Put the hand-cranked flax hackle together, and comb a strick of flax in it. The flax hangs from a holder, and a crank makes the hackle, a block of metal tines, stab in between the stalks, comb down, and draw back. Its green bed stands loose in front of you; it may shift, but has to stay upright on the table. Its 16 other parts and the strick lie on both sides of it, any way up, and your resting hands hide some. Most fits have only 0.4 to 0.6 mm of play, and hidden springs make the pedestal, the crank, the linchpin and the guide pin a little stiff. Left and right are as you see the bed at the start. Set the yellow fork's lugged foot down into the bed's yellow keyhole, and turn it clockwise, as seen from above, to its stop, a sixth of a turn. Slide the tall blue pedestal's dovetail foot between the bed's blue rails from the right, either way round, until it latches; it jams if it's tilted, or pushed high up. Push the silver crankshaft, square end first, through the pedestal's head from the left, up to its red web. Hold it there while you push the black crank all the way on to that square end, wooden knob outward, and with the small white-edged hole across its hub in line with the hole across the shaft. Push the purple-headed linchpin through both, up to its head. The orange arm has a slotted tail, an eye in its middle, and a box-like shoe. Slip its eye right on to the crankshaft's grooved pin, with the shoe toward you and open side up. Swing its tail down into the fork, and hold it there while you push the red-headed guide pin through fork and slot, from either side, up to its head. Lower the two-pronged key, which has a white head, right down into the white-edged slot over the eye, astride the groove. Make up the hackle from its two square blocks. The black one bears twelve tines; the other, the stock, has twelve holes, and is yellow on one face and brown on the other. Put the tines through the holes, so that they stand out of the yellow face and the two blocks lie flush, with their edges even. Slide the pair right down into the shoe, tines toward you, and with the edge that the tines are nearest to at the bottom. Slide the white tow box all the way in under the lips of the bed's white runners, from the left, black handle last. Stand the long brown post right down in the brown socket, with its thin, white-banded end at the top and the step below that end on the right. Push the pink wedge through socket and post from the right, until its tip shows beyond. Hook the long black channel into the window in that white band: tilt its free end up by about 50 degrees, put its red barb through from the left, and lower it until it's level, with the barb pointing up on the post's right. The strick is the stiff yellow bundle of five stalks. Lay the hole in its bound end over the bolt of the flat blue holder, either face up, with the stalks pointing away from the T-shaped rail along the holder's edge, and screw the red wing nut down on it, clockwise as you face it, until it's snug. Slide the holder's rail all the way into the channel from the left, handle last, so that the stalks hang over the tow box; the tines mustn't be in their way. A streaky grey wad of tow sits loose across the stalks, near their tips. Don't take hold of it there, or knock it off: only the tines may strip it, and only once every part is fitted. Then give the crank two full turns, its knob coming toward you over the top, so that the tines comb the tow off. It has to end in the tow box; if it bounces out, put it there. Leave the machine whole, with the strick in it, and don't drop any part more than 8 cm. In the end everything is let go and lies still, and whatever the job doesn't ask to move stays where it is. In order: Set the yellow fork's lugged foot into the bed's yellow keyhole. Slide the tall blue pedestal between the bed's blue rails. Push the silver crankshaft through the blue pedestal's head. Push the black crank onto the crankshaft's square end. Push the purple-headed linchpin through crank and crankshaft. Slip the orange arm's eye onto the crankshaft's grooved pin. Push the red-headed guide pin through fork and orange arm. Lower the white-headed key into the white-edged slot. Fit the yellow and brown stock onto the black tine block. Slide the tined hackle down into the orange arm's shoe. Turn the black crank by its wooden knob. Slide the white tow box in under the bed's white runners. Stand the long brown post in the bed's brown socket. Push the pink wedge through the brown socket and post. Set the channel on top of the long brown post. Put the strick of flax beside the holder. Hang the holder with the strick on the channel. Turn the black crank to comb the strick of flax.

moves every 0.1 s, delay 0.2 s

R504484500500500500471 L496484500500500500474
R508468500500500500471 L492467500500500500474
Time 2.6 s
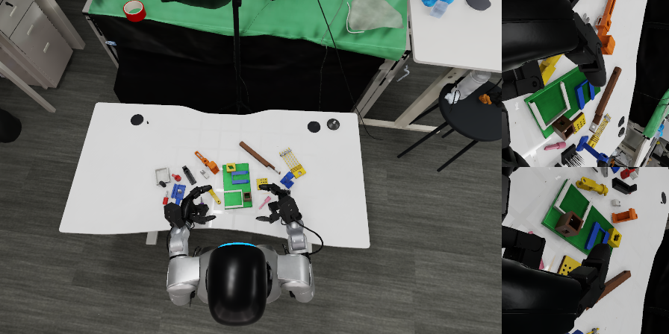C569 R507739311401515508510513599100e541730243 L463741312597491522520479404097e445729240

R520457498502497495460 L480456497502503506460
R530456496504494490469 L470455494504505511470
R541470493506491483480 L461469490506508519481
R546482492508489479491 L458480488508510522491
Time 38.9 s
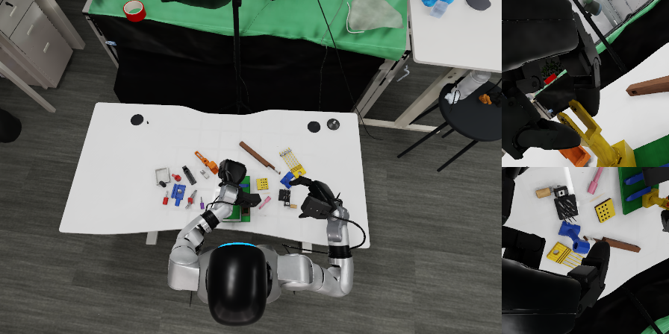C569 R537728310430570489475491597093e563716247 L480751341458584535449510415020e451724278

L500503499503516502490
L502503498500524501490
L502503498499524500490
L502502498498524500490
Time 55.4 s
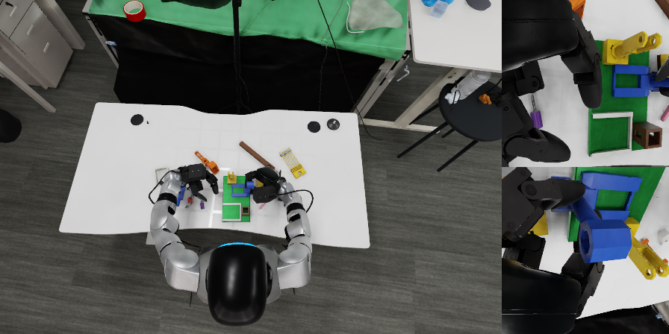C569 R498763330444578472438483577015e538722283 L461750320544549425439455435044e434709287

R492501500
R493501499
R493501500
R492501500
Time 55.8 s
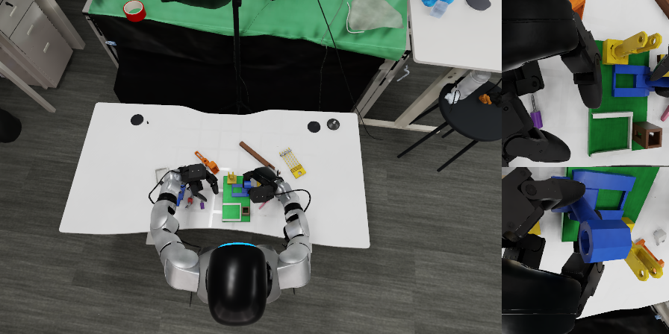C569 R496763330445578472438483576015e537723283 L461750320544549425439455435044e434709287

R493501500
R493501500
R493501499
R494501500
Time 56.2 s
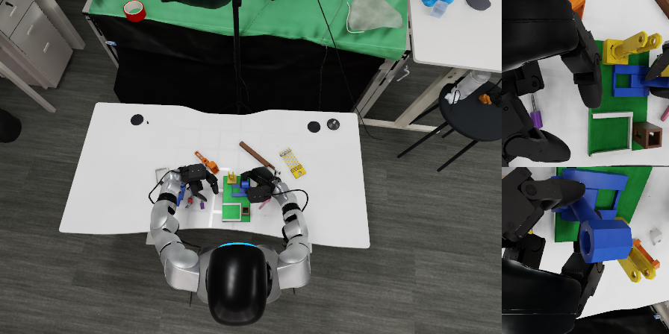C569 R494763330444578472438483577015e536723283 L461750320544549425439455435044e434709287

R493501500
R493501500
R493501500
R493501500
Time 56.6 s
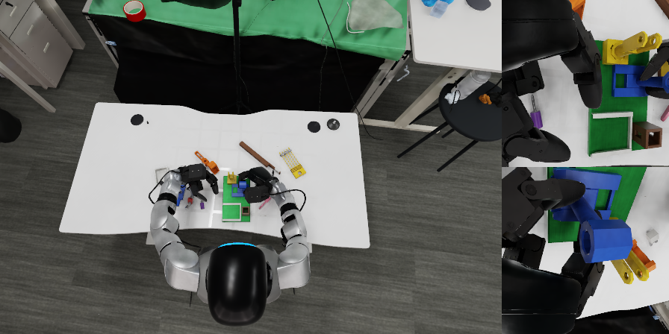C569 R491763330444578472438483577015e534723283 L461750320544549425439455435044e434709287

R493501500
R494501500
R493501500
R492501500
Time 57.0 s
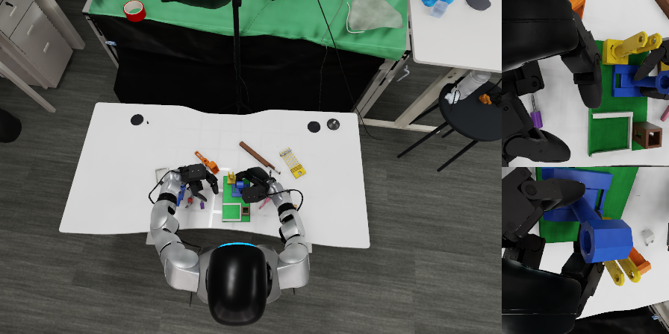C569 R489763330444578472438483577015e533723283 L461750320544549425439455435044e434709287

R493501500
R496501500
R500500500
hold
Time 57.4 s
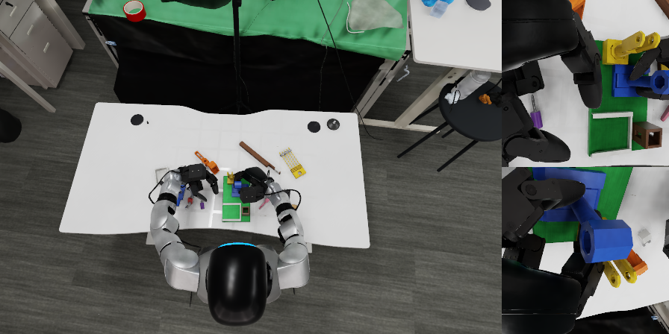C569 R488763330444578472438483577015e532723283 L461750320544549425439455435044e434709287

hold
hold
hold
R497500500
R494500500
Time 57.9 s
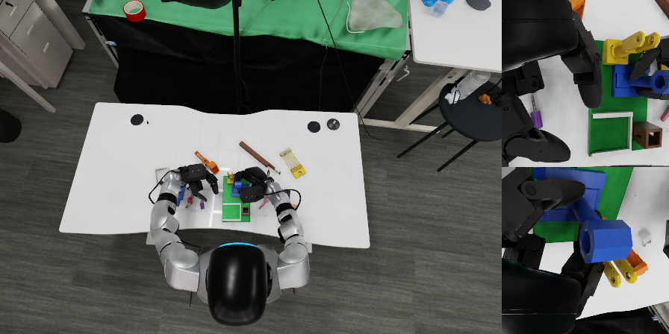C569 R488763330444578472438483577015e532723283 L461750320544549425439455435044e434709287

R494500500
R495500500
R500500500
hold
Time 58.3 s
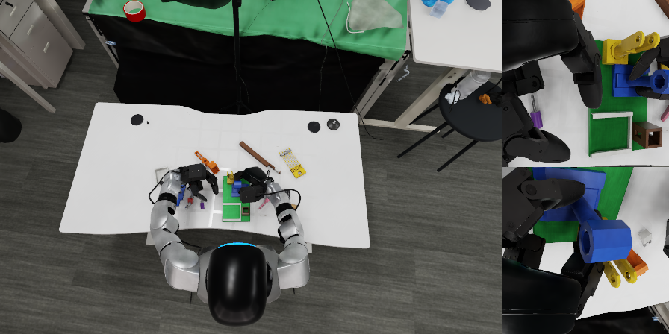C569 R488763330445579472438483577015e532723283 L461750320544549425439455435044e434709287

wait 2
R499500500500500500514
R499500500500500500512
R500500500500500500509
R499500500500500500505
R499500500500500500505
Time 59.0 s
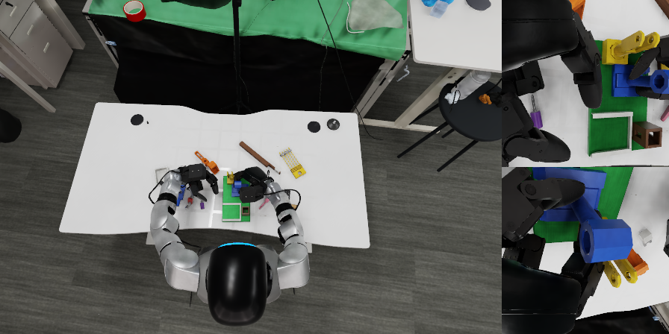C569 R488763330444579473439483577016e532723283 L461750320544549425439455435044e434709287

R500500500500500500505
R503498502500500500505
R506496504500500500505
R507495505500500500505
R508495505500500501505
R509495505500501501505
R509495505500501501505
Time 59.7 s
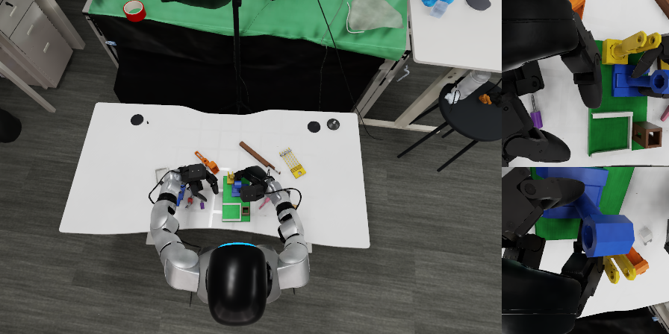C569 R489762331445579472438484577017e533723284 L461750320544549425439455435044e434709287

R509495506500501501505
R507495506
R505497504
R504498503
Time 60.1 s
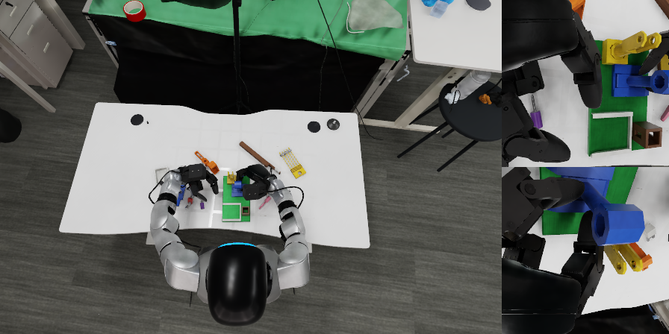C569 R491760332445579472438483576017e534722285 L461750320544549425439455435044e434709287

R504498502
R503498502
R503498502
R503499502
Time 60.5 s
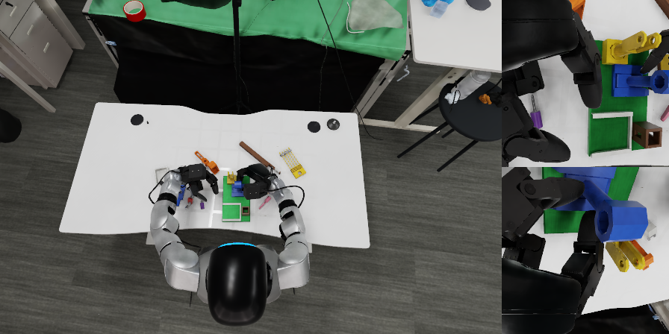C569 R491760332445579472438483576017e534722285 L461750320544549425439455435044e434709287

R502499502
hold
hold
hold
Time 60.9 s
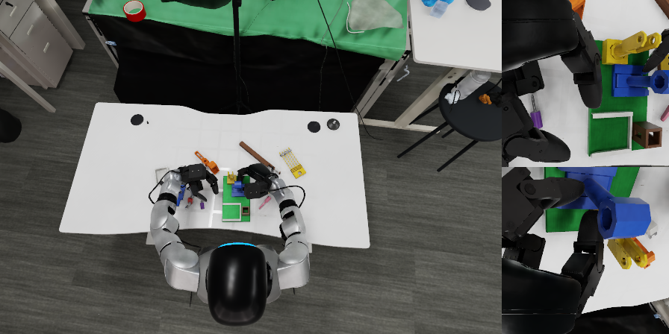C569 R492760333444578472438484577017e534721285 L461750320544549425439455435044e434709286

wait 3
L494500498505491506496
L488500496510481511500
L488498493512476514493
L495496495514476512495
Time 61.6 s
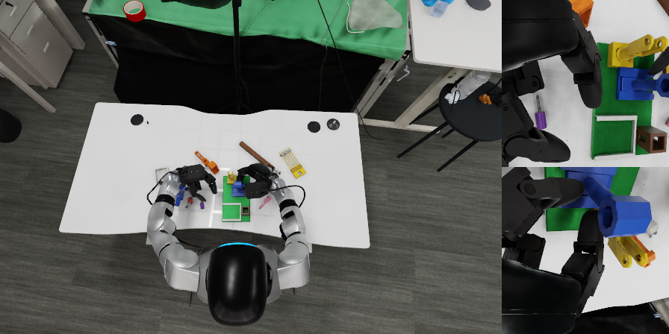C569 R492760333444578472438483577017e534721285 L457751319548557433450454426044e429708282

L493495497514475513490
L489495498515473513491
L487496499515473514488
L485497498515473514491
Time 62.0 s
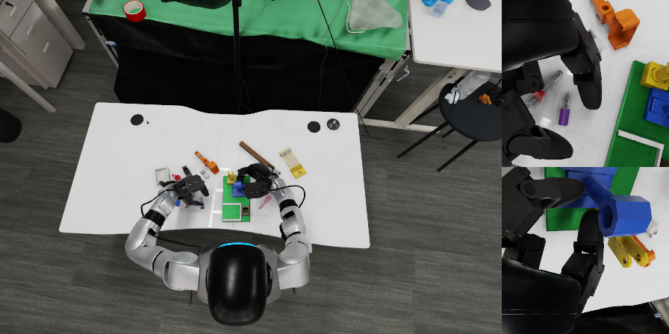C569 R492760333444578472438483577017e534721285 L454751316553573458483461410036e419706269

L483500499515473515491
L481502498515472516495
L480505498515472517500
L479508496515472517500
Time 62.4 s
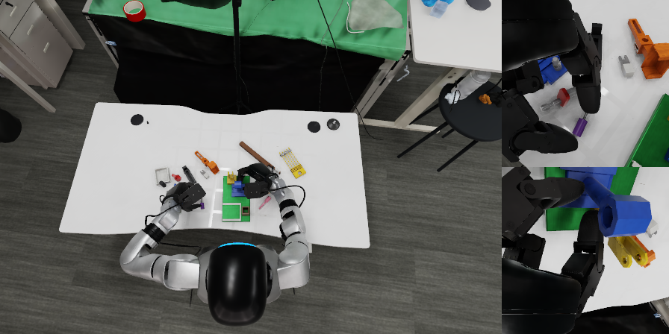C569 R492760333444578472438483577017e534721285 L449752314549586487518476405026e418709261

L477511496515472518500
L475511496515472519500
L474512496514472519500
L474512494514472519500
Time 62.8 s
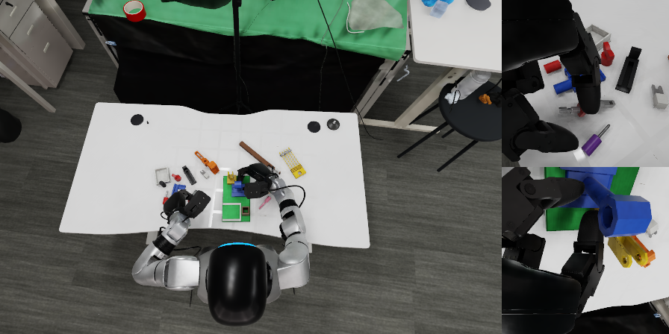C569 R492760333444578472438483577017e534721285 L445757312533593515551496414026e425719254

L475513493512474518500
L478511492511477517500
L485506495507486512500
L491502496503494507500
